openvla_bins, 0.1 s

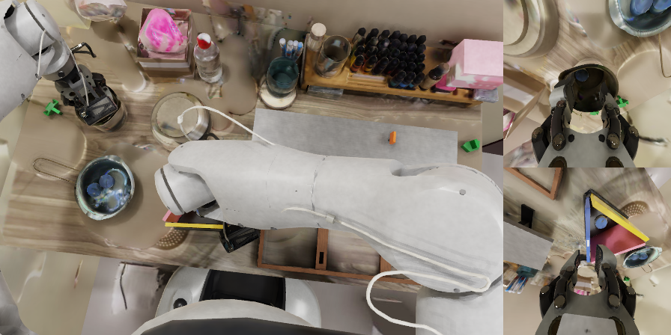R -82 57 746, -1 17 99, -88 46 -8, 27. L -367 -148 851, 15 37 92, -82 57 -9, 43. Camera 913, 0 -17 -99

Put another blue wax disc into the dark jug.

128 128 128 128 128 128 60 128 128 128 128 128 128 93
